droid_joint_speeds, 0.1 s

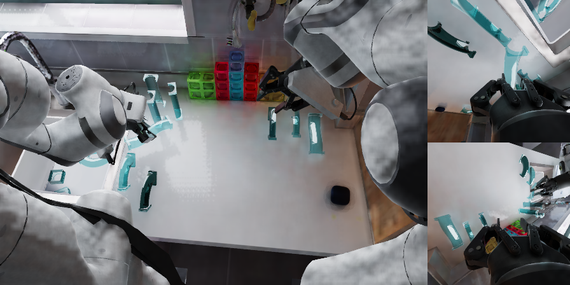R joints 5 -2 4 -139 48 131 -17, 470 -53 401, 0 57 -82, 18 81 56, 58. L joints 97 18 -79 -158 -5 170 76, 438 289 283, 25 -23 -94, 79 61 6, 36. Camera -106 -12 1117, 53 11 -84, 10 -99 -6

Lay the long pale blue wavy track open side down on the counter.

[0.00, 0.00, 0.00, 0.00, 0.00, 0.00, 0.00, 0.34, -0.80, -0.08, 0.51, 0.04, 0.03, 0.12, -0.19, 1.00]
